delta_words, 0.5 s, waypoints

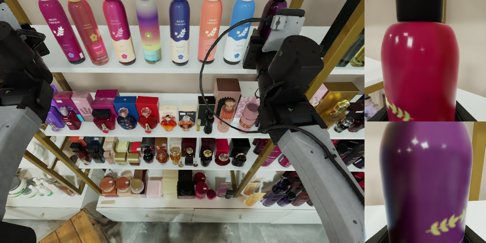R 204 228 453, 11 -15 98, 99 -1 -11, 49. L -421 219 456, -63 -18 75, 77 -2 64, 45. Camera 616, 0 78 62, 100 0 0

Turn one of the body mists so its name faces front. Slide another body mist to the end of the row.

R right 1 down 2 near 1 tipnear 1 ccw 1 tipleft 1 open 11 L left 6 down 11 near 3 tipnear 3 ccw 1 close 6
